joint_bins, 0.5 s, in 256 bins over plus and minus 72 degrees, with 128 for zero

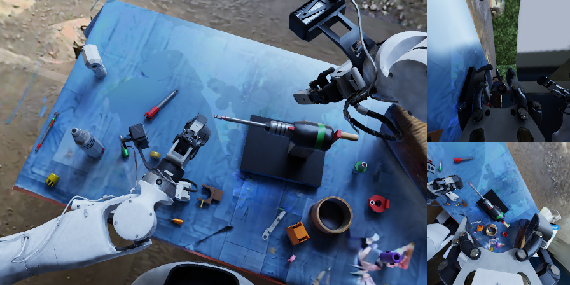R joints 42 -51 -18 -85 17 -3 69, 535 -148 360, 41 28 -87, 72 -69 11, 119. L joints 55 -53 -23 -107 -38 -3 42, 493 60 157, 94 -33 -6, 4 -8 100, 28. Camera 232 -15 857, 30 5 -95, 17 -98 0

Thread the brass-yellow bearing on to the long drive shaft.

128 128 128 128 128 128 128 255 113 154 131 111 128 181 96 107
